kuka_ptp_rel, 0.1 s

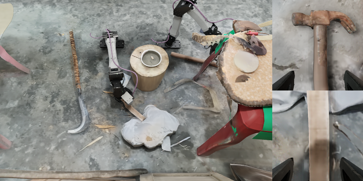R joints 9 132 106 -37 -18 -30, 531 -93 69, 36 37 -86, 69 -72 -2, 58. L joints 60 91 59 -29 -6 -10, 174 567 115, 14 47 -87, 95 -31 -2, 62. Camera 1056 -48 1297, -45 1 -89, 0 100 1

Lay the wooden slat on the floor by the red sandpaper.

R: PTP_REL {A1 0.04, A2 0.08, A3 0.07, A4 -0.15, A5 0.09, A6 -0.09}
R: GRIP(58.9)
L: GRIP(62.9)
